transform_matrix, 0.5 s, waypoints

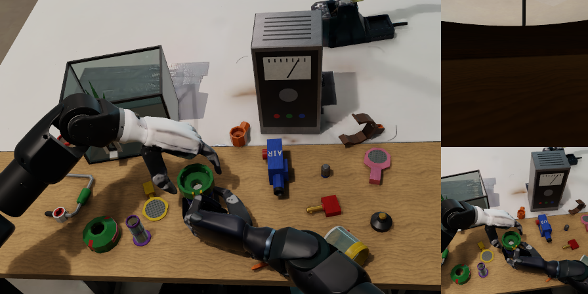R 437 33 33, 81 55 -21, -56 83 1, 47, tips -18 69 182, -20 138 190, -26 87 129, -44 91 126, -64 96 121. L 439 40 74, -41 -27 -87, 56 -83 -1, 73, tips 9 81 159, 8 176 161, 19 114 109, 36 109 105, 54 114 103. Camera 12 -189 710, 60 23 -76, 19 -97 -14
right matrix: -0.178 -0.560 0.809 0.437 -0.114 0.828 0.549 0.033 -0.977 0.006 -0.212 0.033; gripper: 0.047; thumb: -0.018 0.069 0.182; index: -0.020 0.138 0.190; middle: -0.026 0.087 0.129; ring: -0.044 0.091 0.126; little: -0.064 0.096 0.121
left matrix: 0.721 0.557 -0.412 0.439 0.488 -0.831 -0.268 0.040 -0.491 -0.007 -0.871 0.074; gripper: 0.073; thumb: 0.009 0.081 0.159; index: 0.008 0.176 0.161; middle: 0.019 0.114 0.109; ring: 0.036 0.109 0.105; little: 0.054 0.114 0.103

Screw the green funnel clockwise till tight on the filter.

right matrix: -0.202 -0.562 0.802 0.432 -0.134 0.827 0.546 0.029 -0.970 0.002 -0.242 0.018; gripper: 0.000; thumb: -0.018 0.068 0.182
left matrix: 0.670 0.639 -0.378 0.437 0.559 -0.769 -0.311 0.040 -0.489 -0.003 -0.872 0.074; gripper: 0.079
